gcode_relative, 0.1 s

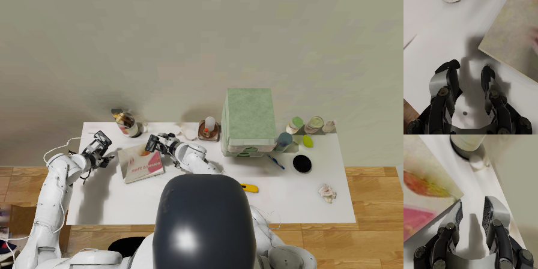R 513 162 47, 53 64 -56, 85 -37 38, 31. L 442 390 40, 48 -32 -82, -65 -75 -9, 30. Camera 76 -2 1171, 38 -2 -92, 0 -100 2

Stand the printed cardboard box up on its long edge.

T1 G91 G1 X0.3 Y-0.7 Z-1.5 A0.0 B0.0 C0.0 S29.6
T2 G91 G1 X1.4 Y-1.8 Z-1.2 A0.0 B0.0 C0.0 S29.8
